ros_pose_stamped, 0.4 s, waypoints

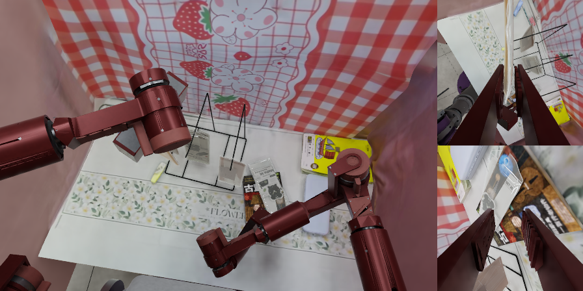R 327 -145 77, 60 -34 -72, -63 35 -69, 25. L 390 146 493, 20 20 -96, 90 -42 10, 9. Camera 85 -44 1146, 41 6 -91, 14 -99 0
right_pose: {position: {x: 0.3269, y: -0.1454, z: 0.0767}, orientation: {x: -0.470, y: 0.800, z: -0.322, w: 0.188}}
right_gripper: {position: 0.0253}
left_pose: {position: {x: 0.3898, y: 0.1455, z: 0.4933}, orientation: {x: -0.831, y: -0.537, z: -0.142, w: 0.031}}
left_gripper: {position: 0.0087}

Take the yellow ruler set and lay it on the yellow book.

right_pose: {position: {x: 0.3269, y: -0.1453, z: 0.0767}, orientation: {x: -0.472, y: 0.797, z: -0.326, w: 0.189}}
right_gripper: {position: 0.0243}
left_pose: {position: {x: 0.4775, y: 0.0660, z: 0.5436}, orientation: {x: -0.909, y: -0.276, z: -0.295, w: -0.099}}
left_gripper: {position: 0.0000}
